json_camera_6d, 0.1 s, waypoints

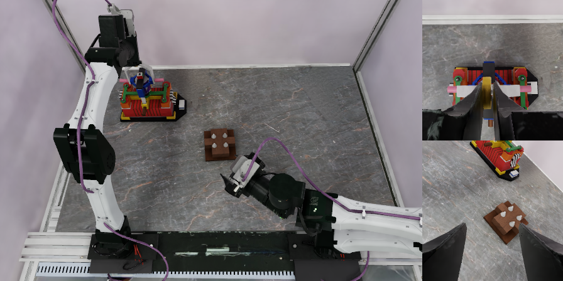R 51 70 786, -73 -50 47, 60 -80 6, 60. L -251 -273 960, 2 -43 90, 100 -1 -3, 9. Camera 956, -3 -50 -86
{"right": {"position": [0.051, 0.070, 0.786], "rotation": [-0.344, -0.326, -0.881, 0.597, -0.800, 0.063], "gripper": 0.060}, "left": {"position": [-0.251, -0.273, 0.960], "rotation": [-0.025, -0.902, -0.432, 1.000, -0.015, -0.027], "gripper": 0.009}}

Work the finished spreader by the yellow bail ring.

{"right": {"position": [0.051, 0.070, 0.786], "rotation": [-0.336, -0.325, -0.884, 0.593, -0.802, 0.069], "gripper": 0.060}, "left": {"position": [-0.253, -0.276, 0.951], "rotation": [-0.026, -0.878, -0.479, 1.000, -0.016, -0.026], "gripper": 0.000}}
